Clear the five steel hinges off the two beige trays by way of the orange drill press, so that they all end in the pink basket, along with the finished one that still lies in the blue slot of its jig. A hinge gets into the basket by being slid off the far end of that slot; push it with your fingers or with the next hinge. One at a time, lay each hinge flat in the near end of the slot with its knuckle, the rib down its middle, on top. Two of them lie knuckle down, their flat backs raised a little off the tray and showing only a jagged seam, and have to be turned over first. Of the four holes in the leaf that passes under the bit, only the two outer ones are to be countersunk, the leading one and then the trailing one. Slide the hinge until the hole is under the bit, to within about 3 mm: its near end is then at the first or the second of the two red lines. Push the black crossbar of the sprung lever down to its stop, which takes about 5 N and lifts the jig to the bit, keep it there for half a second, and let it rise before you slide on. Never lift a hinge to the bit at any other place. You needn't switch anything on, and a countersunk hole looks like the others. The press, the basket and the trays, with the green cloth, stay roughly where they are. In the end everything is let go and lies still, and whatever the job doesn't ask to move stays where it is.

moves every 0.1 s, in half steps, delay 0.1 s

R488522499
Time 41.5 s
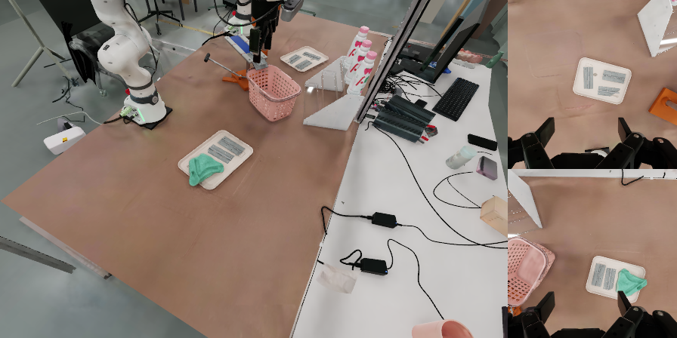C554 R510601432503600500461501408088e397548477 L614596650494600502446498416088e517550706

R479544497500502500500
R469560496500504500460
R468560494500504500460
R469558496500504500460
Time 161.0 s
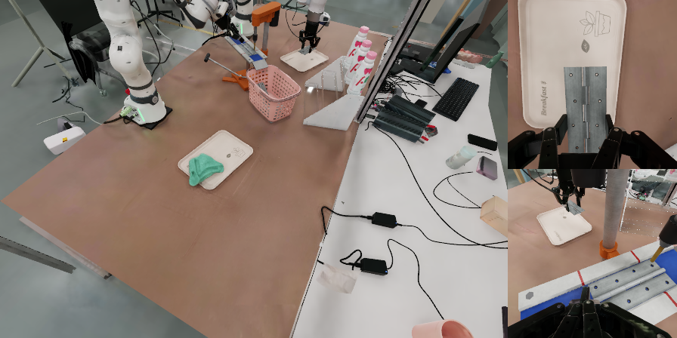C554 R492663587570571510513500401000e397549501 L592689623500600500572500431056e522556691

R530502444500516500500
R525502452498524501500
R521500458498532501500
R511500474498522501500
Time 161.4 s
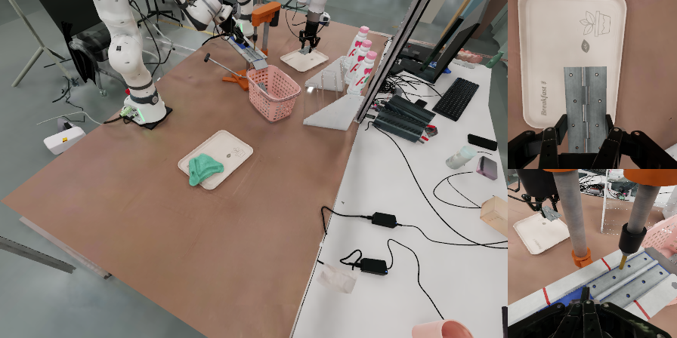C554 R498663575571571499498500400000e397549500 L592689623500600500572500431056e522556691

R510502484500510500500
R512504476500508500500
R516504474498508501500
R509504482
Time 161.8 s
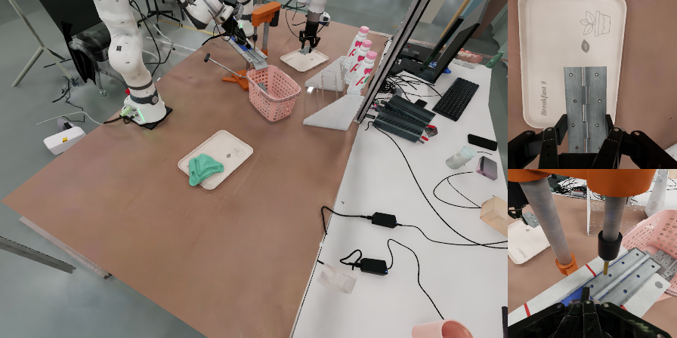C554 R501662571571570492488500401000e397549500 L592689623500600500572500431056e522556691

R507502487
R509502487
R508502485
R506502486
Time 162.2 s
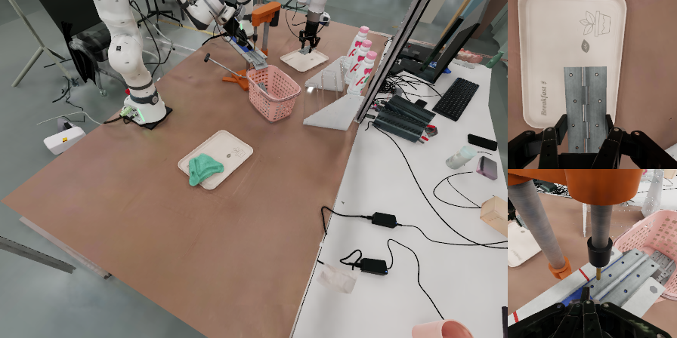C554 R503662568570570491487500401000e397549500 L592689623500600500572500431056e522556691

R504502489
R504502491
R502502495
hold
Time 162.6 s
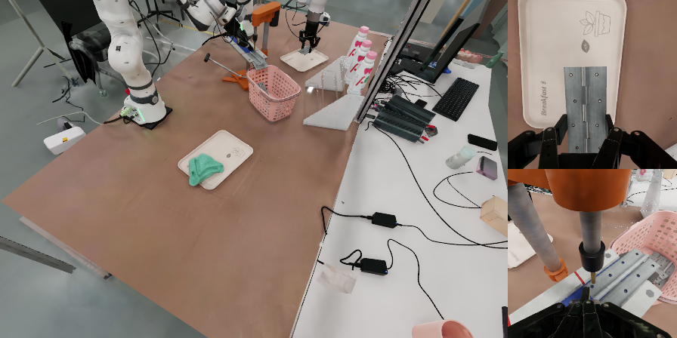C554 R504663566570570491487500401000e397549499 L592689623500600500572500431056e522556691

hold
hold
R479486495 L490482485487506500490
R459472494501502502500 L483464471475512499490
R437472500503504505500 L473450464464514500490
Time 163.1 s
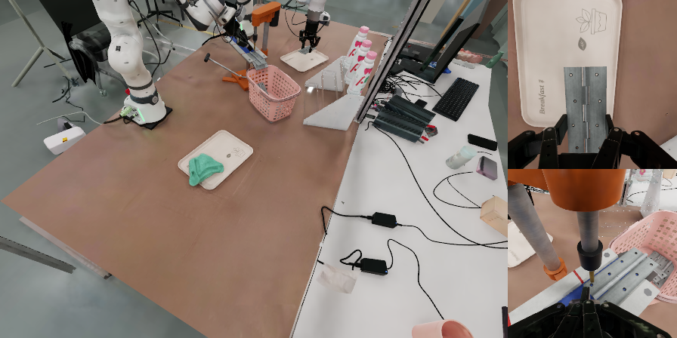C554 R502661566570571491487500401000e395548499 L591687620500600494570496428056e521555693

R430488508505506509500 L474452466464514500490
R429504511505508511500 L477456463462516501490
R431502510505508511500 L476454461464516500490
R429504511505508511500 L476452461464514500490
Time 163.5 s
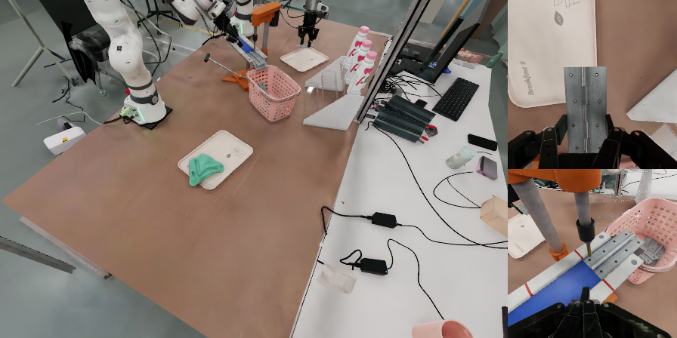C554 R488659568566575491482503402000e383546498 L586677613498595469561477425056e515550700

R430508513506510512500 L474450462462514501490
R434516511506512517500 L476450461462516501490
R436518510507512519500 L477450463462516501490
R436522510510512520500 L476450461464516500490
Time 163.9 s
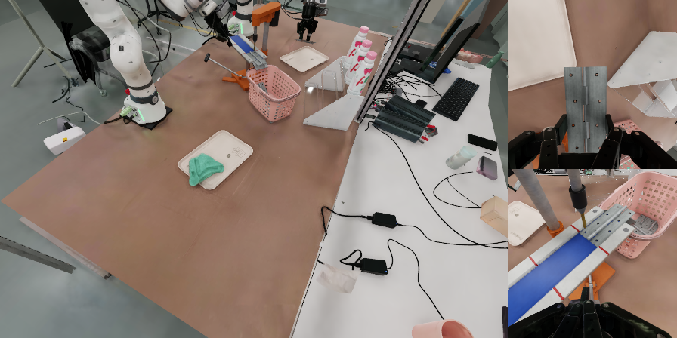C554 R474661570557582490474506404000e376545497 L581666605494584446553457427056e510548704

R433524509510512520500 L476450458462514499490
R431524510510512520500 L477450460462514499490
R434522511510512520500 L477450460462514499490
R434522511509514518500 L477450460464516500490
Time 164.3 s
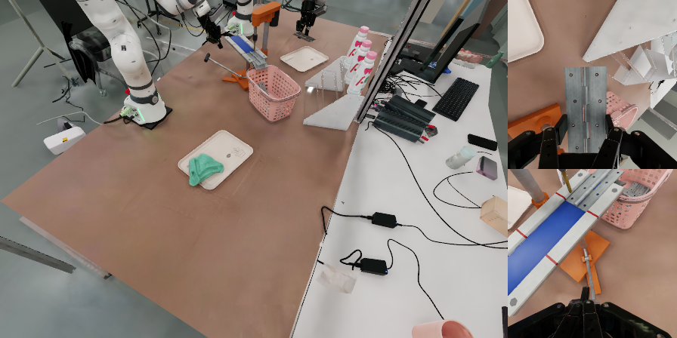C554 R460666573544589492464510407000e373545496 L576656597487567427545439435056e508547706

R434522511510514520500 L478450457464516500490
R436526510509512518500 L479450459464514500490
R437530509510510515500 L481452458464514500490
R450542507506506508500 L478454457462514499490
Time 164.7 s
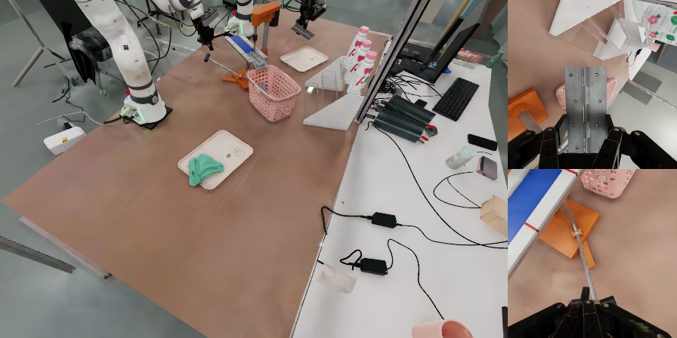C554 R446671575532595495454511412000e371545495 L570645589478547414539424448056e509547706

R461550507 L482452455462514499490
R470560506 L481458454462514501490
R475564508 L480458452464514500490
R480562505 L481468449464514500490
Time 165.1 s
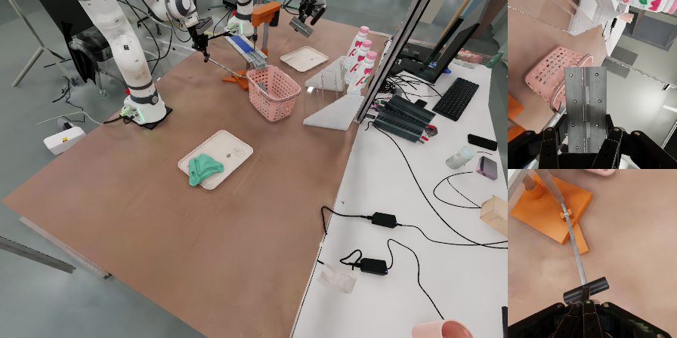C554 R438682576530595496453511413000e375546498 L565635580467523408534412466056e514549703

R487560505 L478476448466512499490
R493544504 L483486453475508499490
R498532501 L489490461484506499490
R501518502 L493490472491504500490
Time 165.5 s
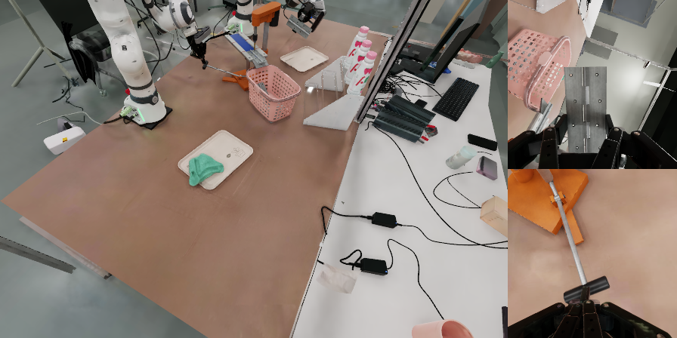C554 R435692577530595496453511413000e384547502 L560632570460504409531407482056e521553698

R500516500 L497492477492502502490
R502512499 L500498487
R503510501 L501498493
R503508501 L504496498
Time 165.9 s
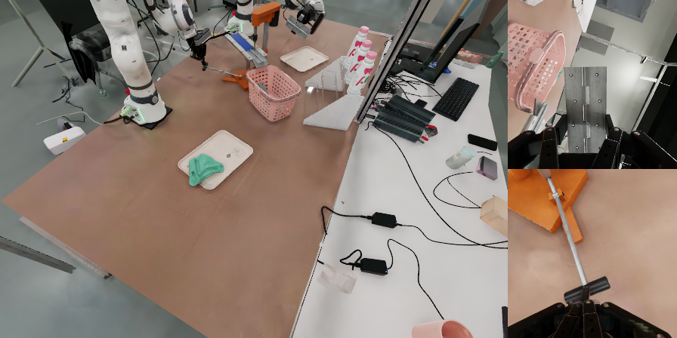C554 R434694577530595496453512413000e387547503 L558631567458501409531406485056e523555696

R502506499 L504496498
R502506499
R502506499
R502506499
R502506499
R508478498
R513452498
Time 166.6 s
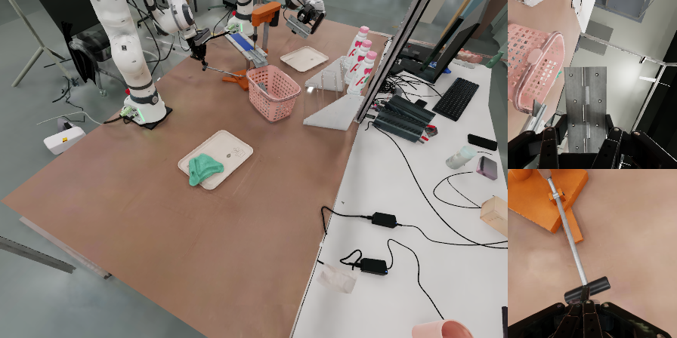C554 R435694577530595496453512413000e386547503 L559631567459500409531406485056e523555696

R512454496
R502466495
R500478496
R509468495
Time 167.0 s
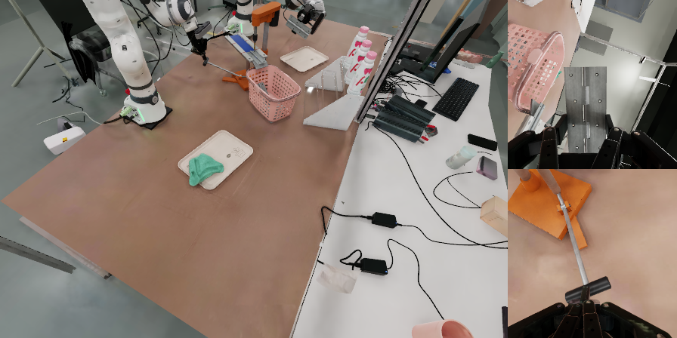C554 R437685577530595497453512413000e377546500 L559631567459500409531406485056e523555696

R507472496
R501484497
R501488497
R501486497
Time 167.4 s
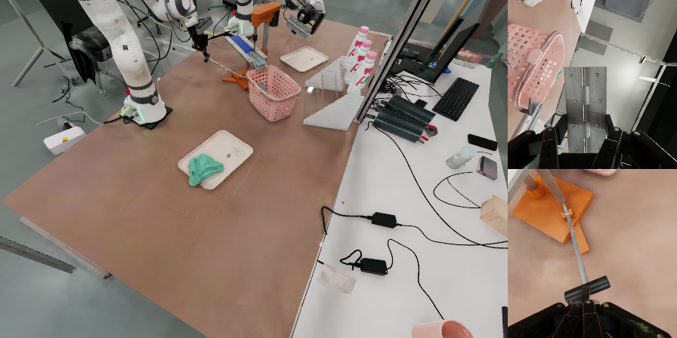C554 R439680576530595496453512413000e373546497 L559631567459500409532406485056e523555696

R500486500
R500486500
R502486499
R502490499
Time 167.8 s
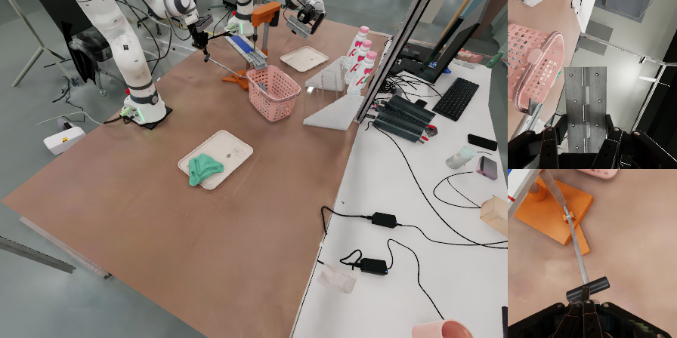C554 R439677576530595496453512413000e371546496 L559631567459500409532406485056e523555696

R498496501
hold
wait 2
R507472496
R518444491
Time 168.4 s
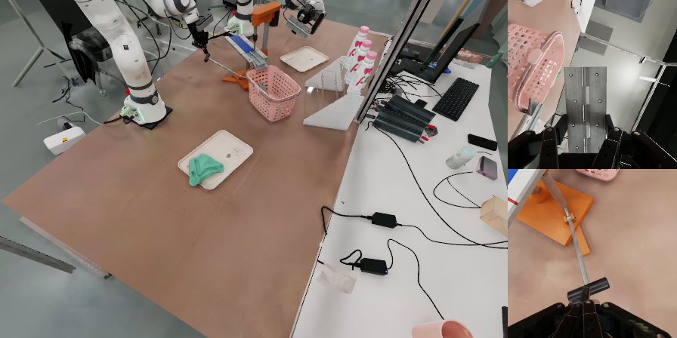C554 R440676576530595496453511413000e369546495 L559631567459500409532406485056e523555696

R524426486
R511456490
R523472484499500503522
R542470476501500502522
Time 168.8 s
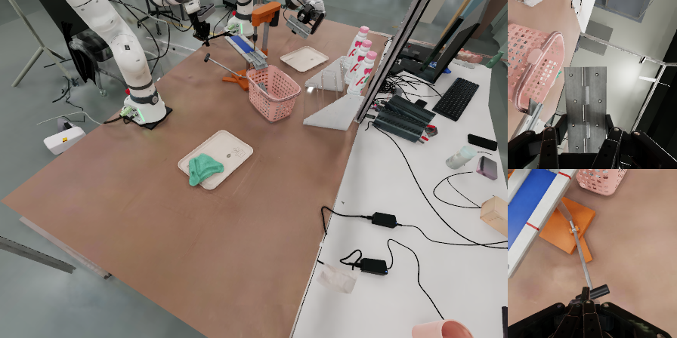C554 R444664574530595496452511413002e363546490 L559631567459500409532406485056e523555696

R542464476501500502519
R537470477500500500509
R542478472
R561474465
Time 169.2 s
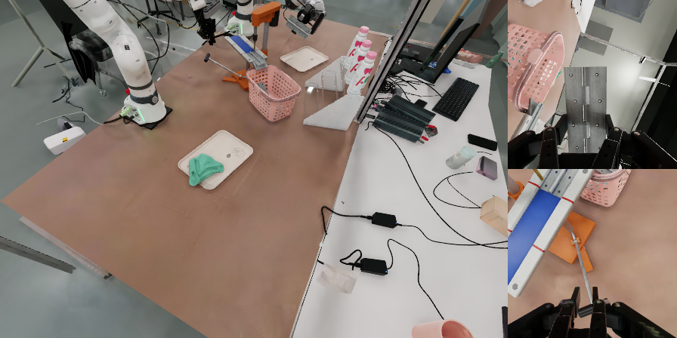C554 R452658569529596497452511413022e363546488 L559631567459500409532406485056e523555696

R561476465
R554478470
R555480467
R560480467504500503500
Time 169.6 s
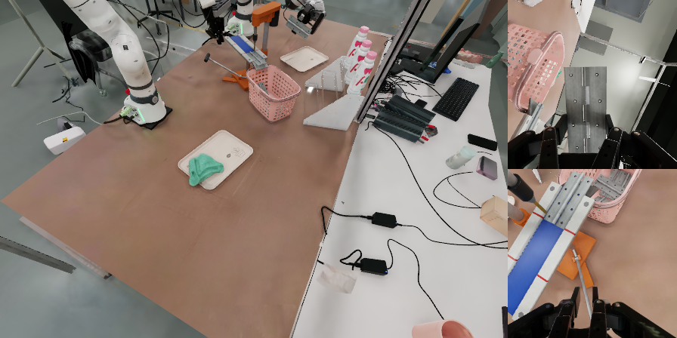C554 R464653561529596497452512413022e364546488 L559631567459500409532406485056e523555696

R559482470508498503500
R558482473519498506500
R558484473526500507500
R559482475530500507500
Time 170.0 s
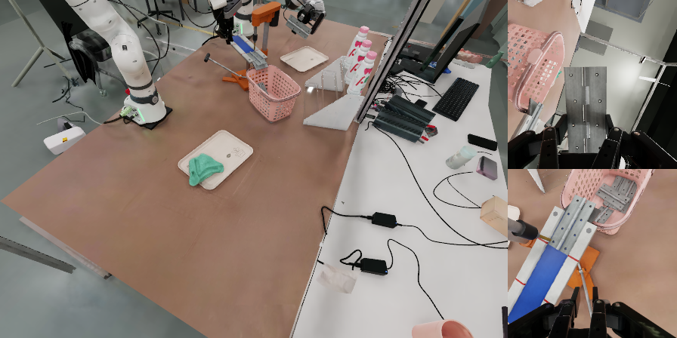C554 R477649555527596506452518414022e368545486 L559631567459500409532406485056e523555696

R559484479530500507500
R560484485532502506500
R563484483531502504500
R563484488532502502500
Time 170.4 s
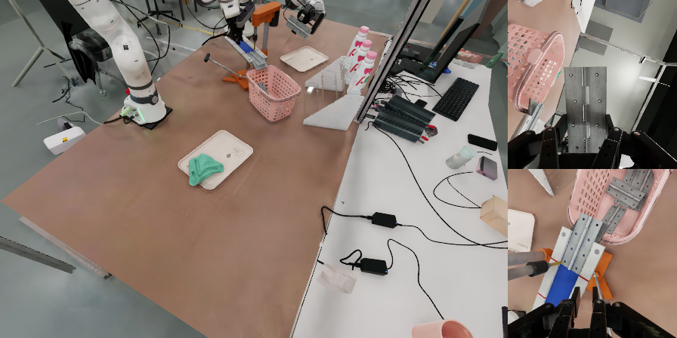C554 R490645549523594527449535422022e373545484 L559631567459500409532406485056e523555696

R564484490532502502500
R566484493533504499500
R569484494533504499500
R567484500534504496500
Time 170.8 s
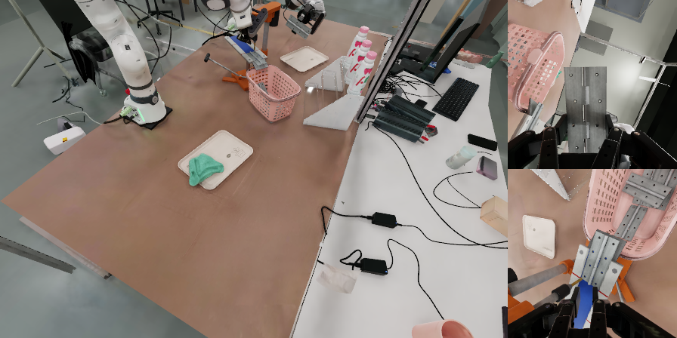C554 R503641546524585547446552434022e381545484 L559631567459500409532406485056e523555696

R569484499536504495500
R570486500537504493500
R570486500538502490500
R572484504538502487500
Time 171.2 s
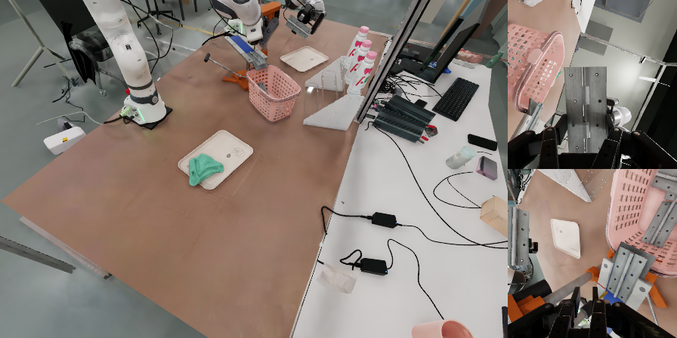C554 R517638546529569567447569452022e391546486 L559631567459500409532406485056e523555696

R569484503538504487500
R569486503537504488500
R566486507536502486500
R565486509536502486500
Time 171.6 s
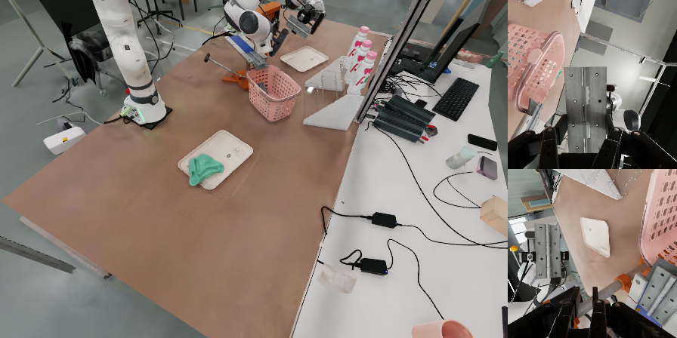C554 R531634546536545582453584474022e402549490 L559631567459500409532406485056e523555696

R564490510537502485500
R558490518535502485500
R552492518531502486500
R535494516521502492500
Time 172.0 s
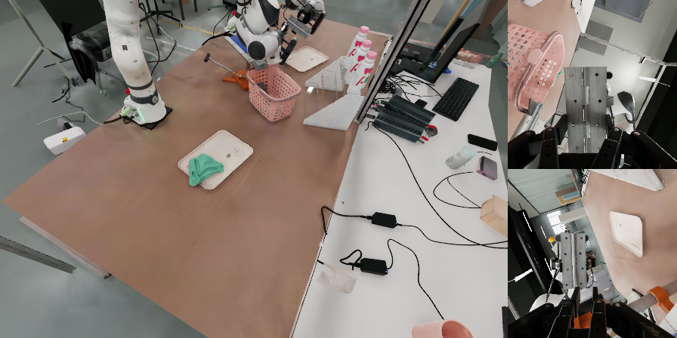C554 R543631549540518590462592498022e415555493 L559631567459500409532406485056e523555696

R525494514514500493500
R522494516512500494500
R522498518513500495500
R520504512510500497500
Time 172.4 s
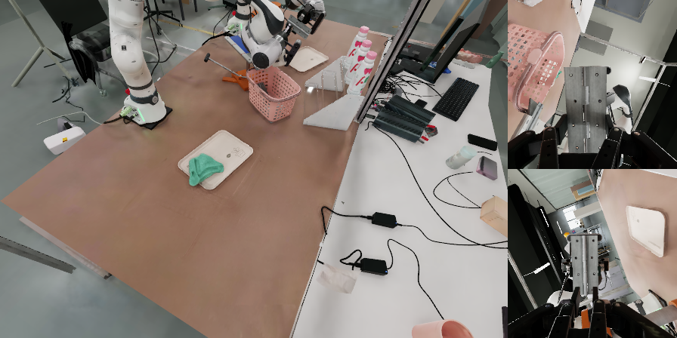C554 R548630553541506591467594509022e421559495 L559631567459500409532406485056e523555696

R513500509505500497500
R511498508
R511500512502500499500
R510502511
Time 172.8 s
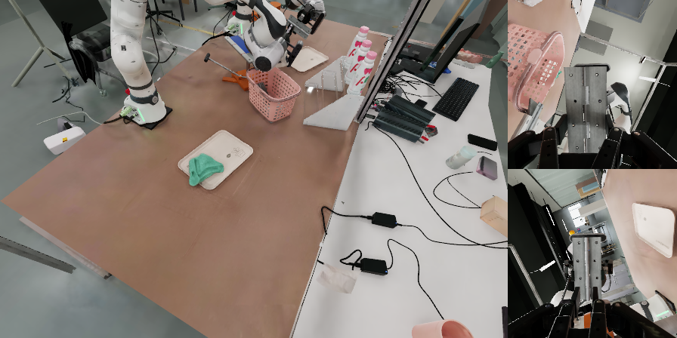C554 R551630555541502591468594512022e424561496 L559631567459500409532406485056e523555696

R509504509502502499500
R507502505
R505504504
R504504503
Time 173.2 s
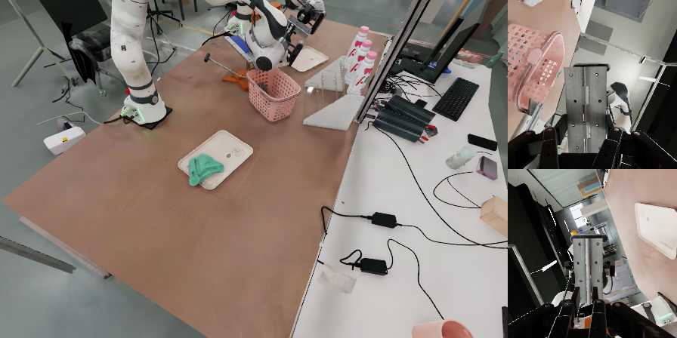C554 R552630557542501591469594514022e425562497 L559631567459500409532406485056e523555696

hold
hold
hold
hold
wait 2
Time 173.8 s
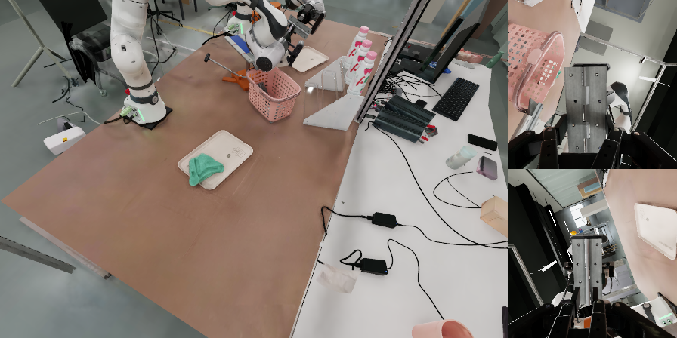C554 R552630557542501591469594514022e425562497 L559631567459500409532406485056e523555696

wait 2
R505498520
R511496539
R514498549
R514500540
R513500525
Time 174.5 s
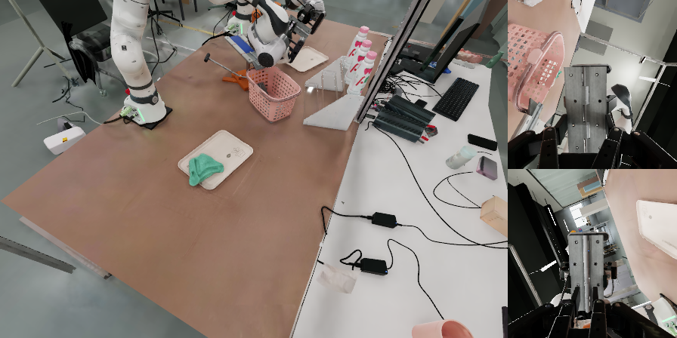C554 R554629565542501591469594514022e426563499 L559631567459500409532406485056e523555696

R510500520
R507500514
R505500511
R502498504499500498478
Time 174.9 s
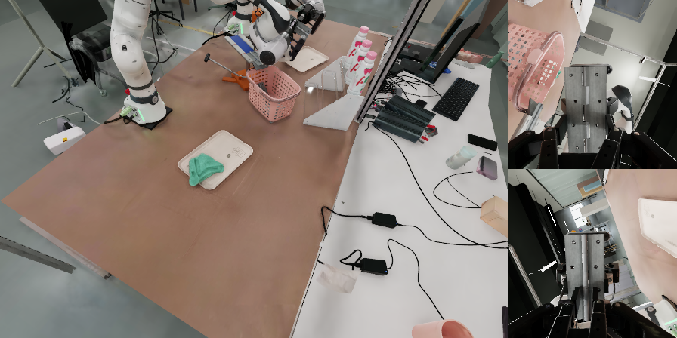C554 R556629568542501591469594514022e428565501 L559631567459500409532406485056e523555696

R500500500499500498478
R498500501500500500481
R498500501500500500492
R498500501500500500493 L500500500500500500517
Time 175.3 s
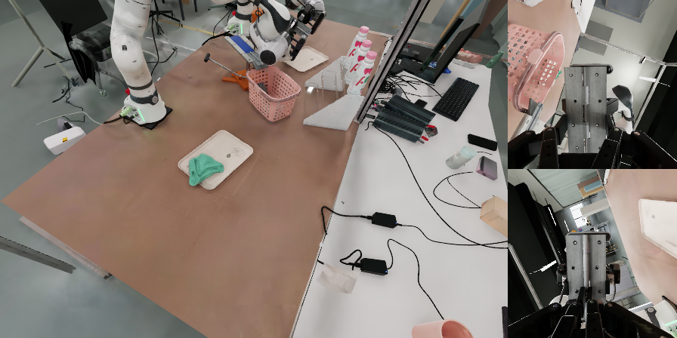C554 R556629569542501591469594513007e428565501 L559631567459500409531406485056e523555696

R498500501500500500493 L500500500500500500517
R494502492496498502493 L505500509500500500517
R488500481494498505493 L509500518500500500511
R475498459484494513493 L516500541
